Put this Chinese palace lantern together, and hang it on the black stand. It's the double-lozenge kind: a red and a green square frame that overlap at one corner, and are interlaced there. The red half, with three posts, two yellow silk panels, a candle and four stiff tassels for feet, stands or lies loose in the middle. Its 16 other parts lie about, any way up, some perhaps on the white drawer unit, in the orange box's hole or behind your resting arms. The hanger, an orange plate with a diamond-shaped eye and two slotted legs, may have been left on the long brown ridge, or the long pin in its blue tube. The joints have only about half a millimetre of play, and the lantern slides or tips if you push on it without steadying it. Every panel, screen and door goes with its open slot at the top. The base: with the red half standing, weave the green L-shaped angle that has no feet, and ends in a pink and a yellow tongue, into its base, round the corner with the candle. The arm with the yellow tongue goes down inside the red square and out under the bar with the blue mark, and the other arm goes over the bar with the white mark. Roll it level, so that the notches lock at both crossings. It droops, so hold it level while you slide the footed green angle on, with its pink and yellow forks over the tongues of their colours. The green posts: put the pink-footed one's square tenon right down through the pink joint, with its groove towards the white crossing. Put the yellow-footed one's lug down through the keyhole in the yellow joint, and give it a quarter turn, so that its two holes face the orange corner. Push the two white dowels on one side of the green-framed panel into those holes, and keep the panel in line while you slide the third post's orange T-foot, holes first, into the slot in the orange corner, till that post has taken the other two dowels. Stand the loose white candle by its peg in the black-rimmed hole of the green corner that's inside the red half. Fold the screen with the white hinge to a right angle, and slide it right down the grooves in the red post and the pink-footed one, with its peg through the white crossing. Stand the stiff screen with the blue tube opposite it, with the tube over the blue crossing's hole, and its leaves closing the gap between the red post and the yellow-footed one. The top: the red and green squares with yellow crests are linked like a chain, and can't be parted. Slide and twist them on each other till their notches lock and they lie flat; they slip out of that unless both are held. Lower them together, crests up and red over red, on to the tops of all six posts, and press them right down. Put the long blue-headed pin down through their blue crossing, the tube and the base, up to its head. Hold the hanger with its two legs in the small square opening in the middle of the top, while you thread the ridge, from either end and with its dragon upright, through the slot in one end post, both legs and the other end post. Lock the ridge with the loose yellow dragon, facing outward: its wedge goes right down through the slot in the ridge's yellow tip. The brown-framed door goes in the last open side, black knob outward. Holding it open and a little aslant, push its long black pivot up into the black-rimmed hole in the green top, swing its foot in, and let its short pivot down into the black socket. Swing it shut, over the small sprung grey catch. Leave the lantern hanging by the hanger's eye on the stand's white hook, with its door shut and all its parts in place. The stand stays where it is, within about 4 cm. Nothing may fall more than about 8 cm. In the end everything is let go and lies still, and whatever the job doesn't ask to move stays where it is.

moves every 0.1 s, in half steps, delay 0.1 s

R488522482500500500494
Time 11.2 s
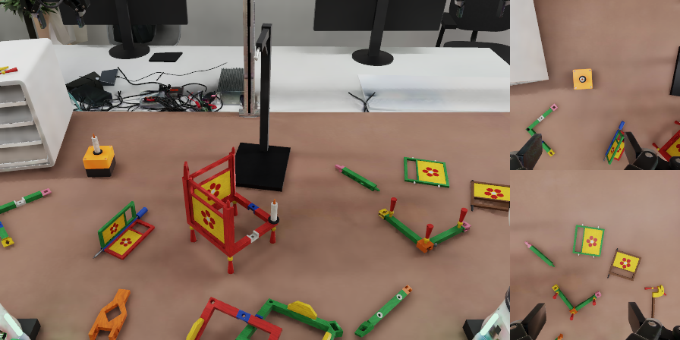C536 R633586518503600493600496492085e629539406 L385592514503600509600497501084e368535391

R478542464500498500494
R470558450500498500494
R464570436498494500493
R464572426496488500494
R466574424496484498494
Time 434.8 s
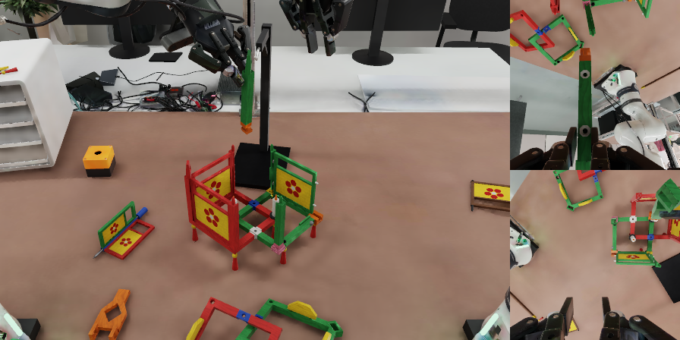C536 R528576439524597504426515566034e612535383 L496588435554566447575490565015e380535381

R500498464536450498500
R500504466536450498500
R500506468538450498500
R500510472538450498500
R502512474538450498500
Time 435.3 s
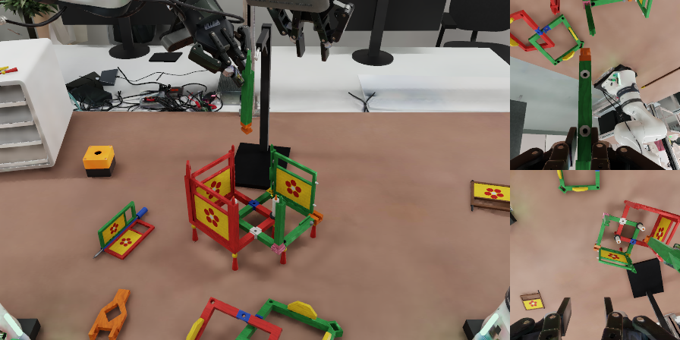C536 R523574431517595528410503543036e620534370 L496588435554565447575490565015e380535382

R502516476536450498500
R502518478536450498500
R500522482536450498500 L502498498
R498526484538448498500
R498530488538448496500
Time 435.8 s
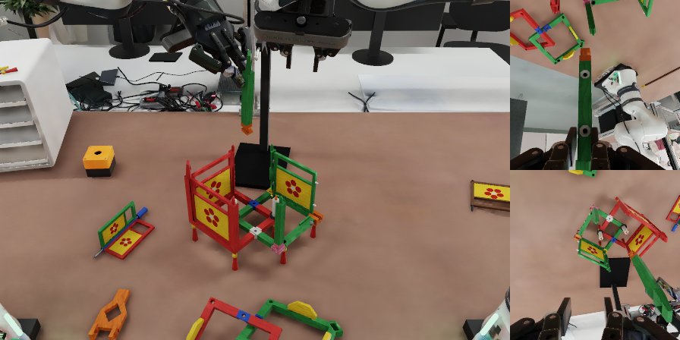C536 R517576424503588547401496514036e629534360 L496588435554565447575490565015e380535382

R500534490536450496500
R500538496536450496500
R498540500536450498500
R498542504536450498500
R500544506536450498500
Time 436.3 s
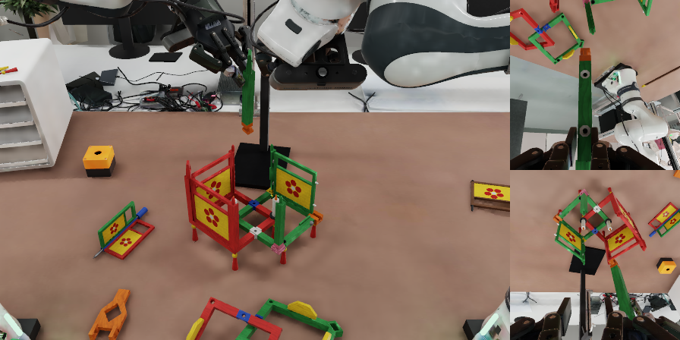C536 R511582421486579560402495483036e638536353 L496588435554565447576490565015e380535382

R500546510536450498500
R500546512534448496500
R502546516532452496500
R506542516530456496500
R508534516526462498500
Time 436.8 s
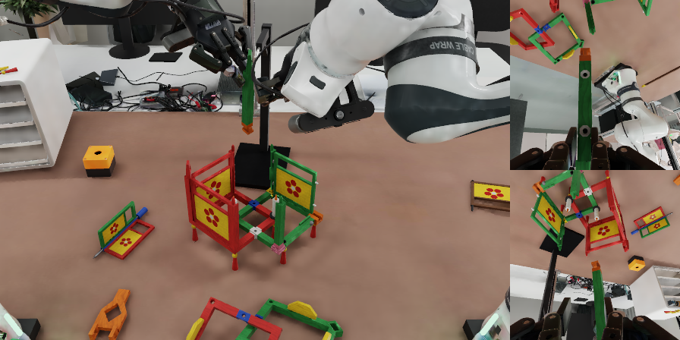C536 R506591422467567566411500455036e644538350 L496588435554565447576490565015e380535382

R514522510520474498500
R516514510518478496500
R514510510518482496500
R512508512520480498500
R512512516520480498500
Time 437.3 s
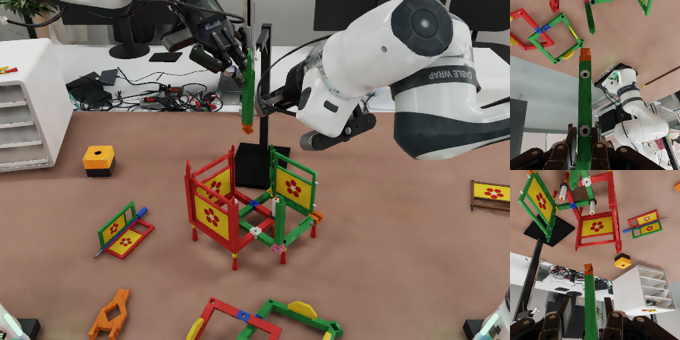C536 R504595423457562565418503442036e645538350 L496588435554565447576490565015e380535382

R514514518518482498500
R516514520518482498500
R518508516516486498500
R520504512512490496500
R520502508510494496500
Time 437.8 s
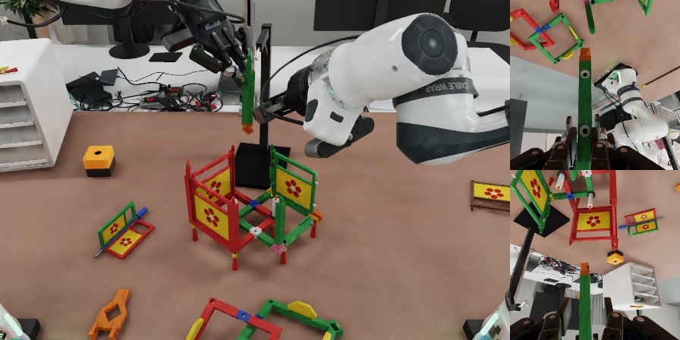C536 R502598425451559564424506436036e644538349 L496588435554565447576490565015e380535382

R520498506510496498500
R520498504510496498500
R520498504510496498500
R520500504508496498500
R516498504506498498500
